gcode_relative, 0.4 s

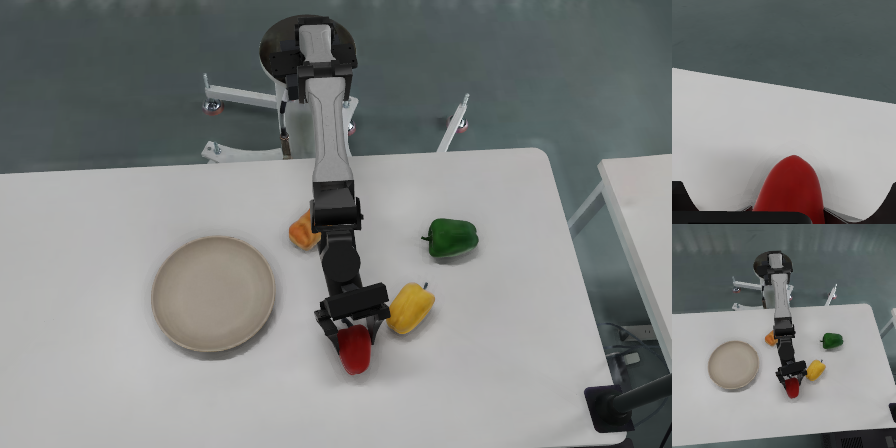R 687 -45 33, 83 9 -55, 11 -99 0, 57. Camera 952 -157 1037, -44 11 -89, 19 98 3

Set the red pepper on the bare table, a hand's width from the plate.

G91 G1 X-0.4 Y0.1 Z0.2 A0.0 B0.0 C0.0 S16.1
